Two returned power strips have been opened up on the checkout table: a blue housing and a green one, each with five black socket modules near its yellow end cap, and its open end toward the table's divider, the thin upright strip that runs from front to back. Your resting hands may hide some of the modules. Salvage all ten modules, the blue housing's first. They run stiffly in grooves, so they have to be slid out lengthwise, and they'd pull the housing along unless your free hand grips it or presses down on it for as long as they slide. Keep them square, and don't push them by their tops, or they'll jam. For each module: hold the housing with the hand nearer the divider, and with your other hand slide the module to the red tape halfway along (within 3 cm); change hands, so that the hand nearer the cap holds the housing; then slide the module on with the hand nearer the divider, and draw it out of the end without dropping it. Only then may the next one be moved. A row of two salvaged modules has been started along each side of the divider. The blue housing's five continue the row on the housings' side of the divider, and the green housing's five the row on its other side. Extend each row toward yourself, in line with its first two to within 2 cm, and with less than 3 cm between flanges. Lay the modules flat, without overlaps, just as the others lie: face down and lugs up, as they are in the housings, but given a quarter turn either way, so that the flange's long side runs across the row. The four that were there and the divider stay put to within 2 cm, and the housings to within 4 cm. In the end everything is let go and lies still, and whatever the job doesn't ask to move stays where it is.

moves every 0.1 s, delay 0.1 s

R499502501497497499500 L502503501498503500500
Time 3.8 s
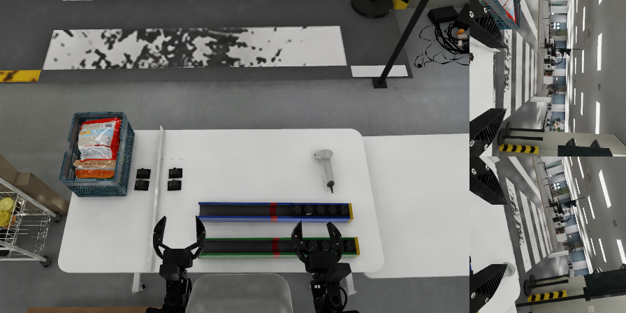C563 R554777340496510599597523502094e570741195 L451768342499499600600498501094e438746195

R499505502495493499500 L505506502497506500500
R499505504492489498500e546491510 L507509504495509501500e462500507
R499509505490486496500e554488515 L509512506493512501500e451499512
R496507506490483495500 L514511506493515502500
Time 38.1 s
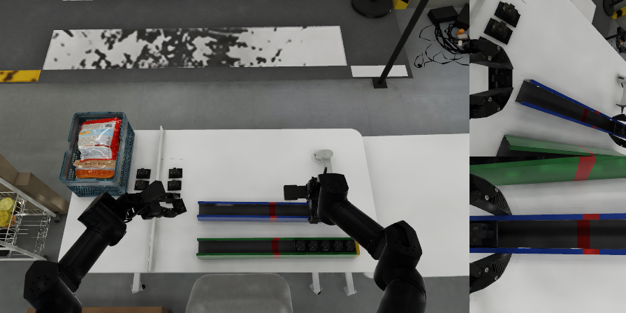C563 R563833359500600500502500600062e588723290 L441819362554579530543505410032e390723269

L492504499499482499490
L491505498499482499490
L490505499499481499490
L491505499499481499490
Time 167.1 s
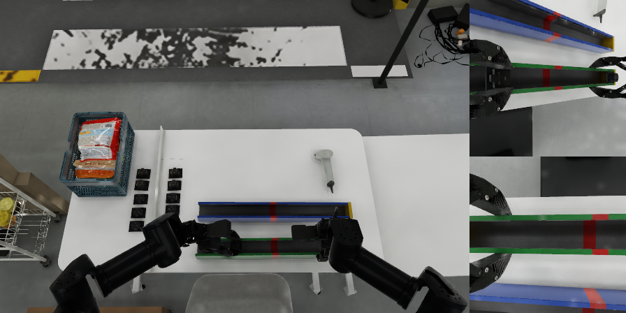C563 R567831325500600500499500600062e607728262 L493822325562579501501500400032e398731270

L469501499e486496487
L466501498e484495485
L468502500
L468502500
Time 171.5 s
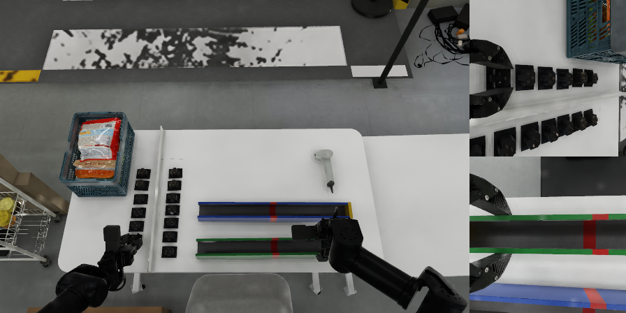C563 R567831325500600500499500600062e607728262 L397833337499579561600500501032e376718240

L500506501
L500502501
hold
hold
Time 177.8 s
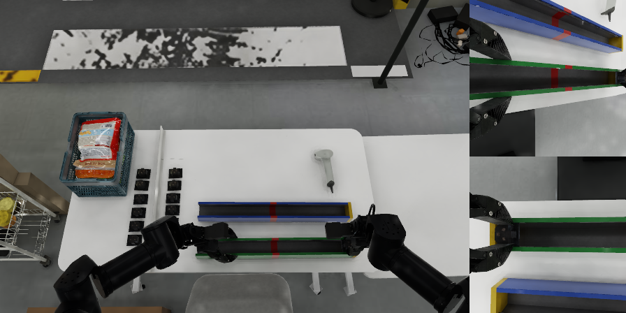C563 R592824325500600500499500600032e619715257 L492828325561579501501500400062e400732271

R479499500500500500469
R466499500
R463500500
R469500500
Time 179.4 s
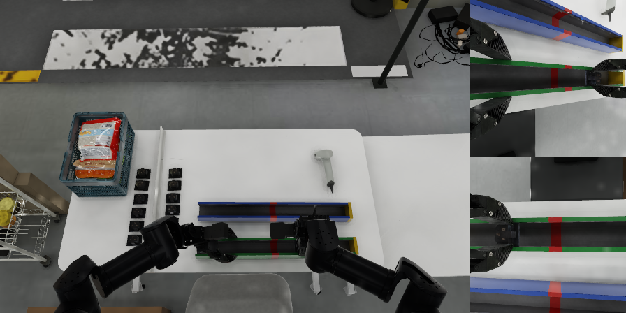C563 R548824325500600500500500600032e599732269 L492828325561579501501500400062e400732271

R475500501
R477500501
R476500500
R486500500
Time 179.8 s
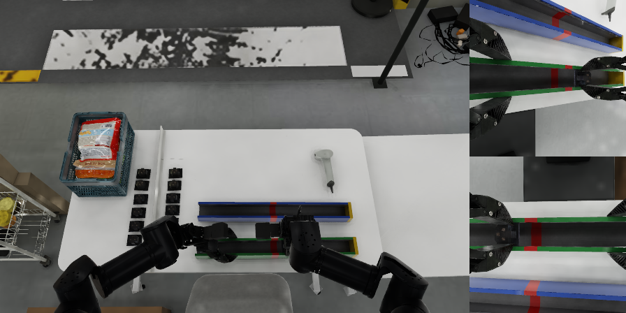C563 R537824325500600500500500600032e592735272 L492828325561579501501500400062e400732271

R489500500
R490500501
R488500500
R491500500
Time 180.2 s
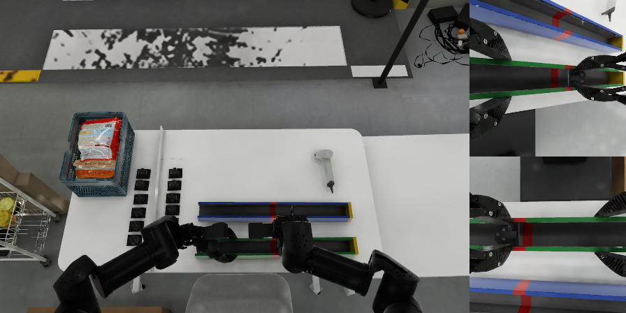C563 R533824325500600500500500600032e589737274 L492828325561579501501500400062e400732271

R492500500
R493500500
R493500500
R492500500
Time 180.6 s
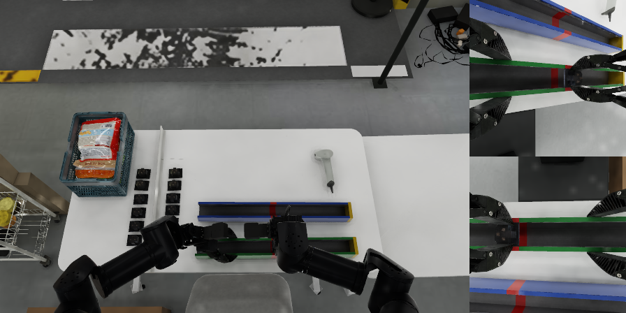C563 R530824325500600500500500600032e586737275 L492828325561579501501500400062e400732271

R495500501
R498500500
Re498503497
hold
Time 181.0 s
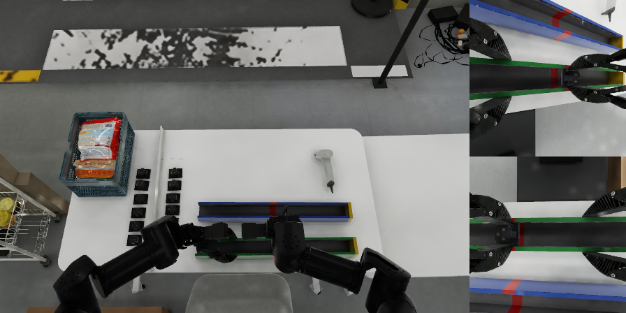C563 R528824325500600500499500600032e585738276 L492828325561579501501500400062e400732271

hold
hold
R500500501500500500540 L500499500500500500514
R500499501500500500540 L500499500500500500510
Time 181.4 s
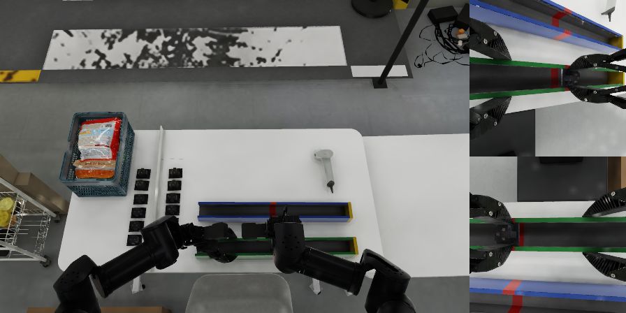C563 R528824325500600500499500600033e585738275 L492828325561579501501500400063e400732271

R511499501500500500540 L510494501500500500508
R523500501500500500540 L518489501
R533501500500501500529 L529484501
R535500499500500500520 L532485502
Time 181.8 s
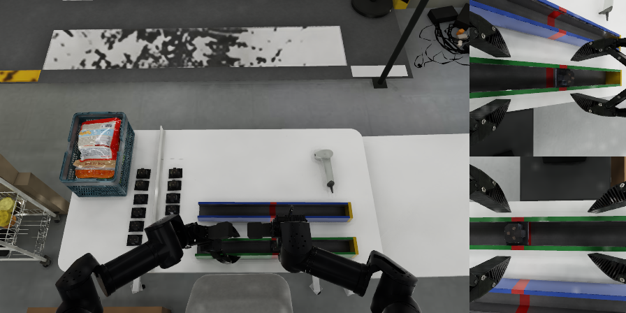C563 R534824325500600500499500600079e589737273 L497826324561579501501500400071e401732272

R532499500500500500510 L530487502
R532500500 L530491501
R534500500 L532494502
R527500499 L525496501
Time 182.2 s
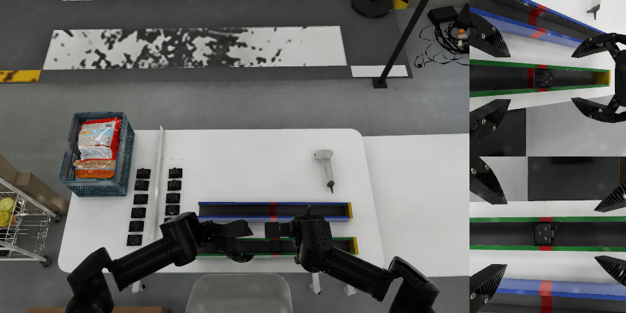C563 R547824325500600500499500600095e598733269 L509822325561579501501500400071e407733276

R524502500 L522499501
R524505499 L522502501
R521504500 L520499499
R517506499 L514500501
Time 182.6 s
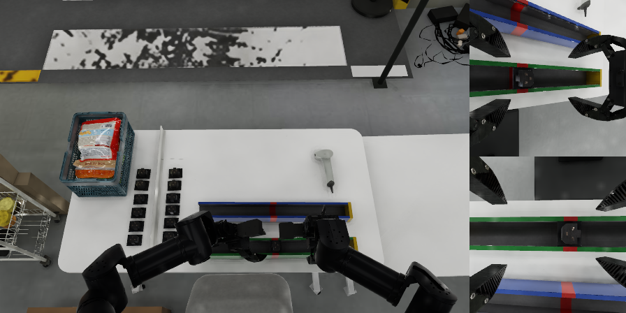C563 R557825325500600500499500600095e604730265 L519821325562579501501500400071e415735278

R514508500 L513502502
R517508499 L515501500
R509504499 L507501500
R508504499 L505501501
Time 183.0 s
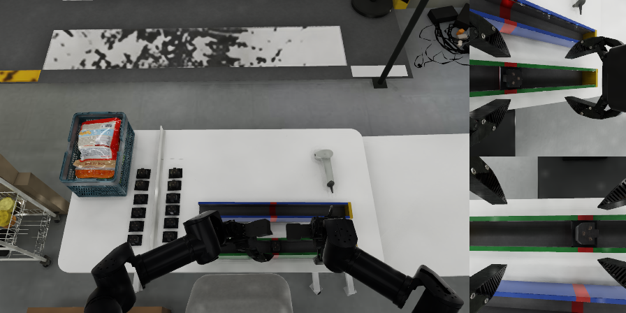C563 R563828325500600500499500600095e606729263 L525821325562579501501500400071e419736280

R507505500 L506501501
R509505500 L508500500
R507505500 L507500500
R505503499 L504501501
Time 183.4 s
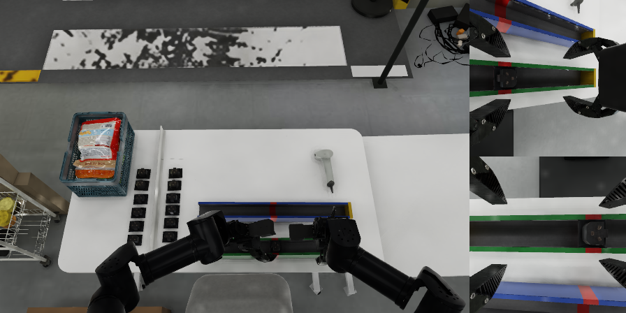C563 R565829325500600500499500600095e607729262 L527821325562579501501500400071e421737280

R506503499 L504501501
R506504500 L505501501
R506503500 L506500500
R504502499 L502500501
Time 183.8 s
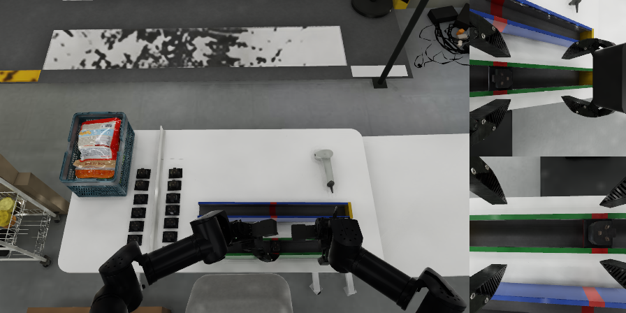C563 R567831325500600500499500600095e607728262 L529822325562579501501500400071e423737281

R502501499
hold
hold
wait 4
R499500500500500500460 L501501499500500500460
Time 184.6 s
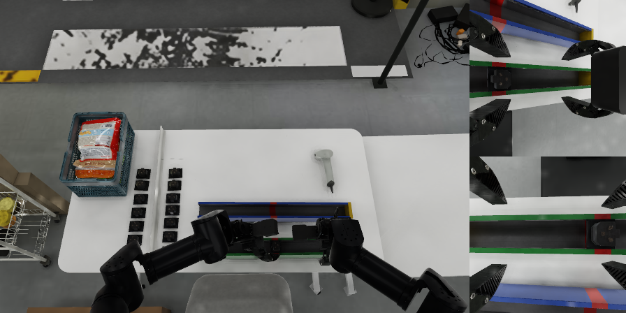C563 R568831325500600500500500600095e607728262 L530822325561579501501500400071e424737281

R498500500500500500460 L502501499500500500460
R498500500500500500460 L502501500500500500460
R498500500500500500460 L501500500500500500460
R499500500500500500460 L500500500500500500464
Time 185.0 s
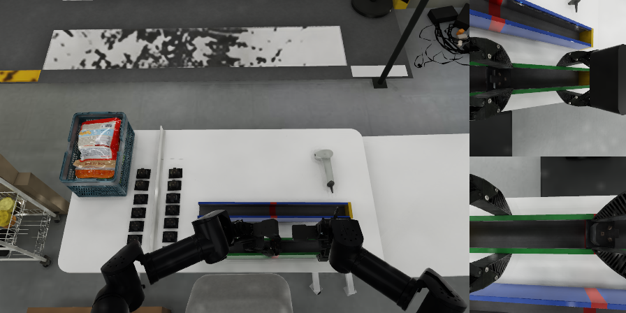C563 R567831325500600500500500600062e607729262 L530822325561579501501500400034e424737281

R499500500500500500460 L500500500500500500468
R499500500500500500460 L489500499500500500469
L478500499500500500468
L468501500
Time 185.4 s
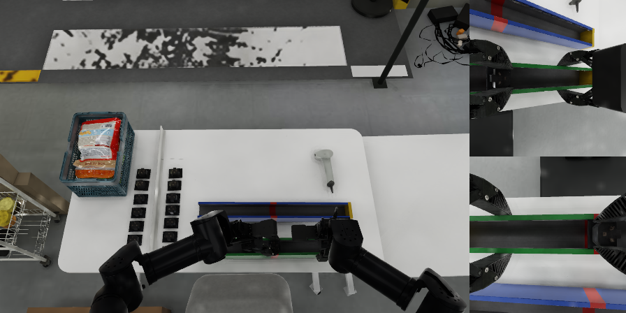C563 R567831325500600500500500600062e607729262 L527822325561579501501500400032e422737280

L465501500
L470501500
L470501499
L466500499
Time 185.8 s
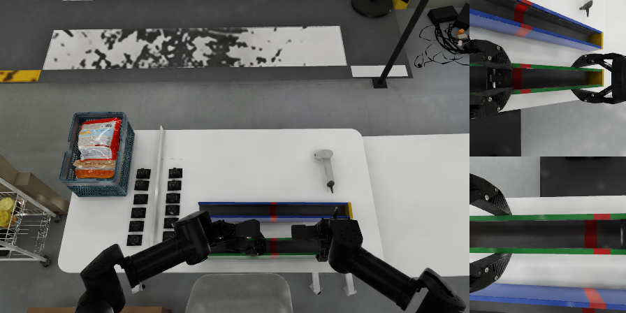C563 R567831325500600500500500600062e607729262 L515822325561579501501501400032e412735278

L469501500
L470501500
L467500499
L469501500
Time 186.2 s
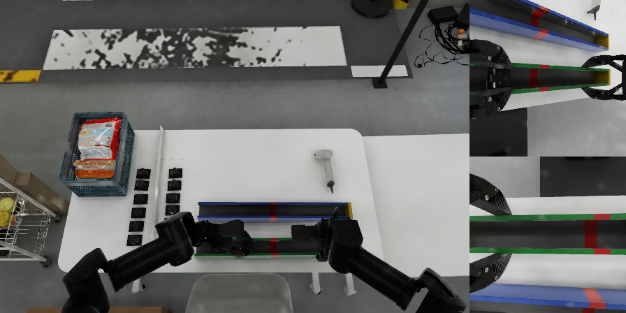C563 R567831325500600500500500600062e607729262 L502822325562579501501501400032e403732274

L470501499
L466500499
L468501500
L470501500e486496487
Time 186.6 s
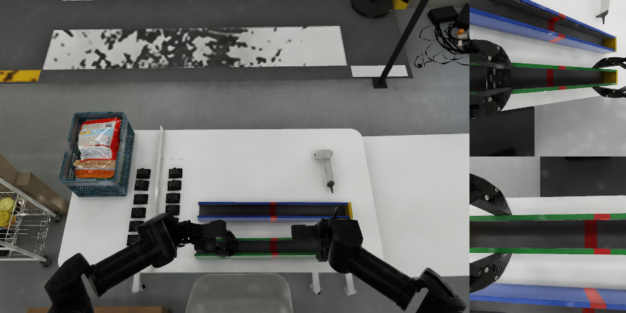C563 R567831325500600500500500600062e607729262 L490822325561579501501501400032e396728270

L467501499e485496485
L468501501
L468501501
L465501499
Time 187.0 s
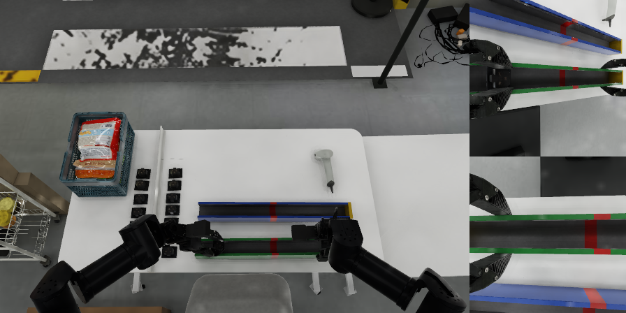C563 R567831325500600500500500600062e607729262 L478822325562579501500500400032e390726266

L468501501
L468501500
L466501499
L467501501
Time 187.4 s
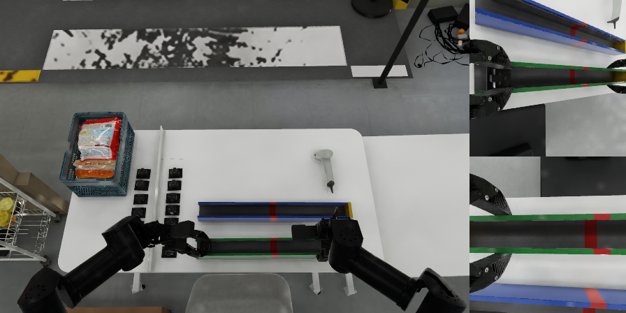C563 R567831325500600500500500600062e607729262 L466822324562579501500500400032e386723263

L468501501
L465501499
L468501501
L471498500500494500490
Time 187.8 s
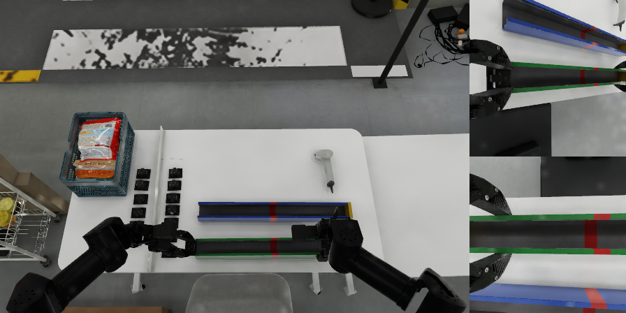C563 R567831325500600500500500600062e607729262 L453822324561579501501500400032e382720260

L472492500500490499490
L468492498500485501490
L473491498500482501490
L476492495499482500490
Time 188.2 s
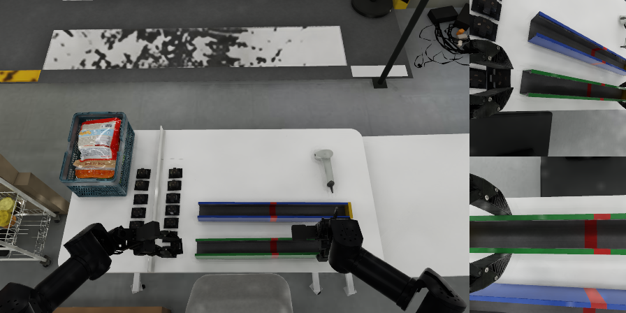C563 R567831325500600500500500600062e607729262 L441819325560579512518501402032e377714254

L475493496500482499490
L473496496500482500490
L472499495499482500490
L474499496500482500490
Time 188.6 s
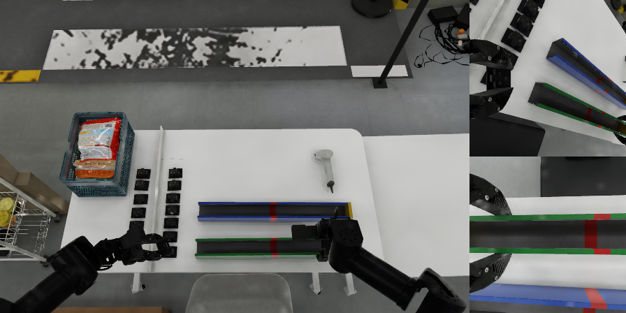C563 R567831325500600500500500600062e607729262 L430817324555579528545500411032e371707246

L473500496500482500490
L474500495500482500490
L473500496500482500490
L474500495499482500490
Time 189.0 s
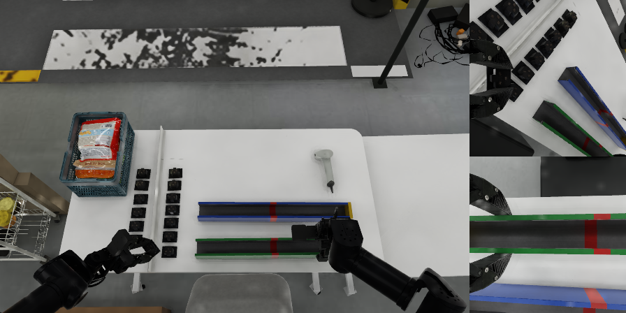C563 R567831325500600500500500600062e607729262 L418817324545579542568501426032e369701241

L473501495499482500490
L474500495500482500490
L473501495500482500490
L474504495499482500490
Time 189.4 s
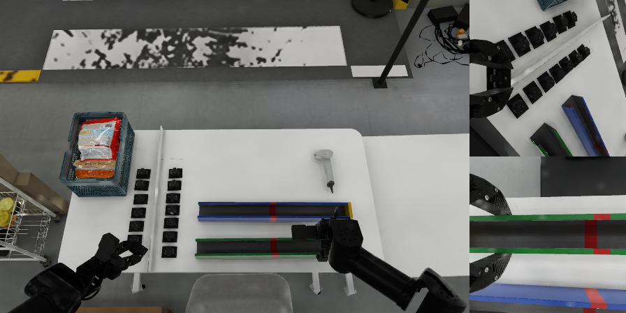C563 R567831325500600500500500600062e607729262 L407817323532579553585501448032e367697238

L475507496499482500490
L483516498500482500490
L490523499500482500490
L499517497499489499490
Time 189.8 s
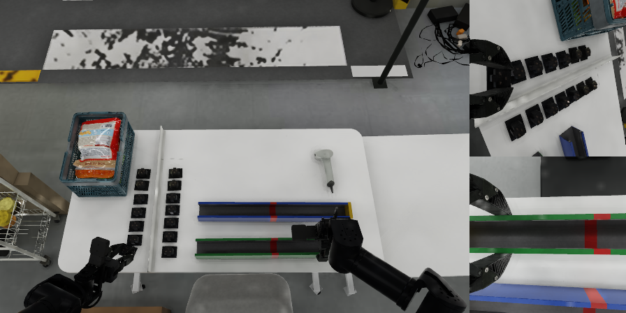C563 R567831325500600500500500600062e607729262 L397821323516579560596501473032e368698238

L500514499500491500490
L498515503500488500490
L503516500499489499490
L500508500500494500490e504512495
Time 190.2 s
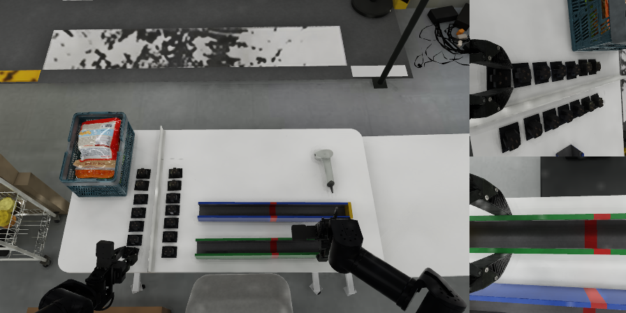C563 R567831325500600500500500600062e607729262 L397828323506579561599501489032e370705238

L500507500501495500490e504511494
L498507501500494500490
L500508501500494499490
L499506502500495500490
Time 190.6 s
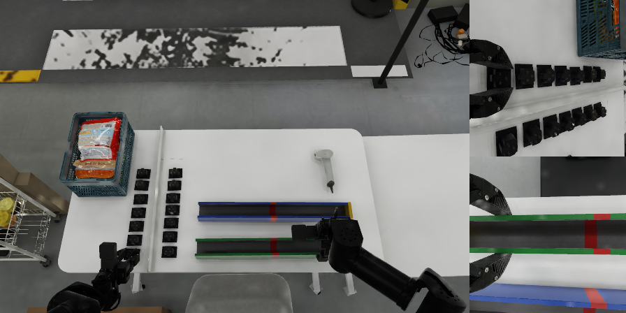C563 R567831325500600500500500600062e607729262 L397831323502579561600500497032e371709237

L499504501500497500490
L499504501
L499506502
L500505502
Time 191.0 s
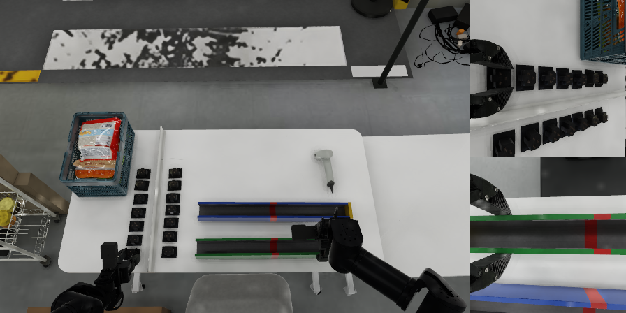C563 R567831325500600500500500600062e607729262 L397833324499579561600500500032e372712237

L500502501
hold
hold
hold
R500500500500500500533 L500499501501500500540
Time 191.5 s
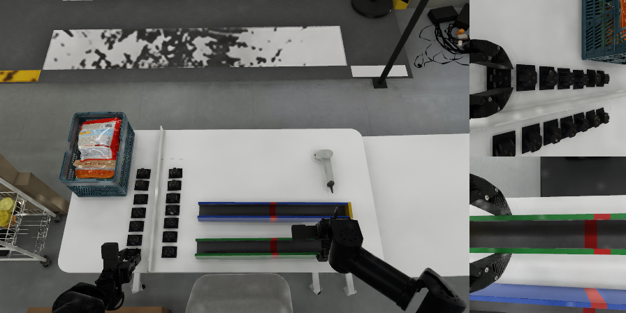C563 R567831325500600500500500600062e607729262 L397834324499579561600500501032e373713238

R500499500500500500533 L500499501500500500540
R500490500500500500530 L500489499500500500540
R500482499500500500518 L500477500500500500540
R500473501500500500506 L499467500500500500529
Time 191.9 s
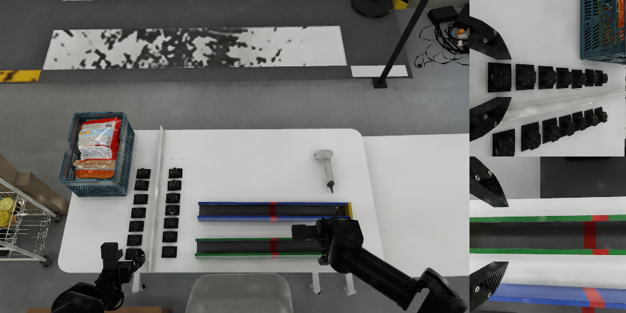C563 R567829325500600500500500600091e608728262 L397832324499579561600500501069e372710237

R500468501 L500462498500500500519
R500469503 L501462497501500500510
R500472502 L502466495
R499475501 L502472492
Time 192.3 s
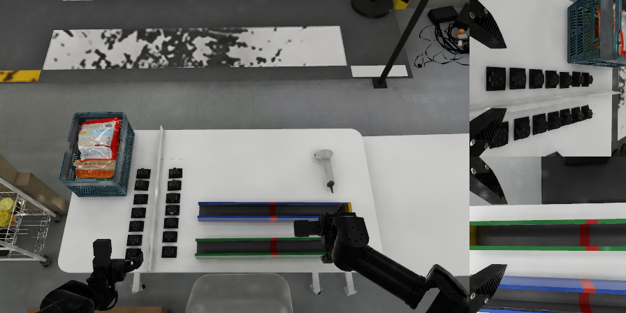C563 R567817325500600499500501600095e611723262 L396817323499579561600500501093e368698236

R500477502 L501474493
R500482501 L501479494
R500484501 L501482495
R500488501 L500487495
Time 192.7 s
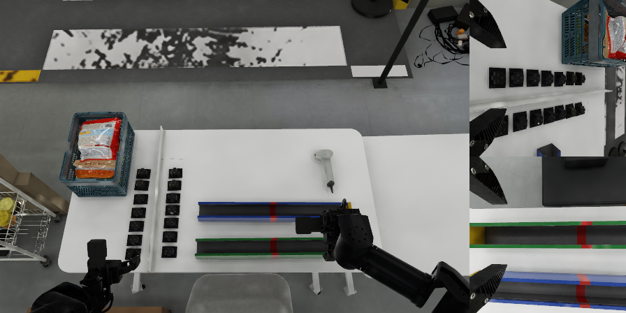C563 R567809325500600499500501600095e614720262 L397808320499579562600500501094e366688235

R501490501 L500490496
R501495500 L500496497
R500498500 L500499498
hold
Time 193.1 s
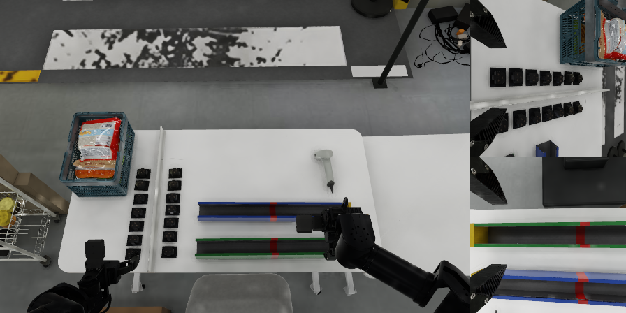C563 R567806325500600500500500600095e614719262 L397804319499579562600500501094e366685235

hold
hold
hold
hold
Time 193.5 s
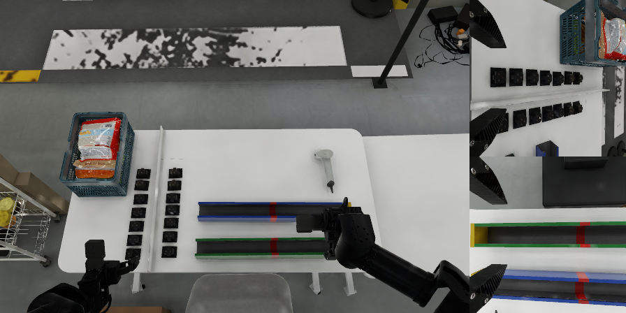C563 R567806325500600500500500600095e614719262 L397804319499579562600500501094e366685235

hold
hold
hold
hold
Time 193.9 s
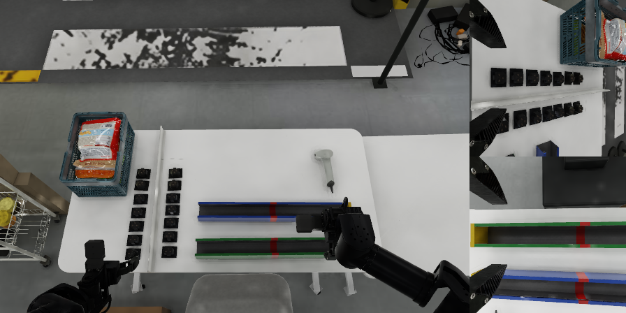C563 R567806325500600499500501600095e614719262 L397804319499579562600500501094e366684235

hold
hold
hold
hold
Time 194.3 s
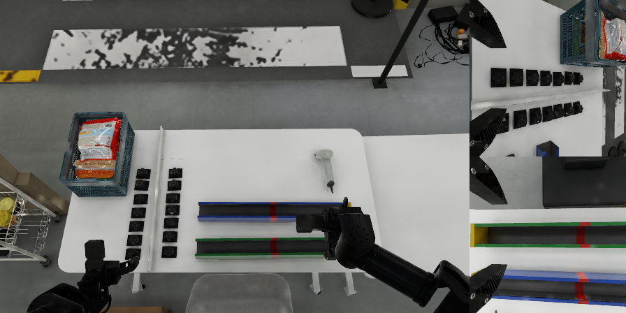C563 R567806325500600499500501600095e614719262 L397804319499579562600500501094e366684235

done
